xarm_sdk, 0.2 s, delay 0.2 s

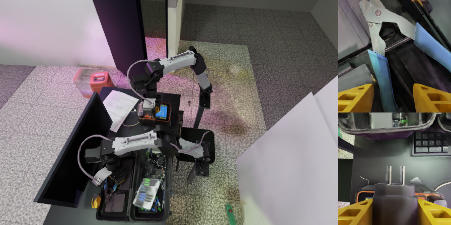R 314 73 209, -5 45 -89, 100 8 -1, 38. L 438 428 107, -3 48 -88, 88 -40 -24, 38. Camera 154 534 985, 7 -51 -86, -99 -14 0
right.set_servo_cartesian([313.9, 73.4, 209.2, -179.5, -27.2, 94.5])
right.set_gripper_position(339)
left.set_servo_cartesian([437.7, 428.3, 107.3, -164.5, -24.1, 58.9])
left.set_gripper_position(347)

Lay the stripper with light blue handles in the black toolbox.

right.set_servo_cartesian([313.8, 73.1, 209.0, -179.5, -27.1, 94.5])
right.set_gripper_position(0)
left.set_servo_cartesian([430.2, 440.0, 108.8, -165.3, -24.9, 59.0])
left.set_gripper_position(338)
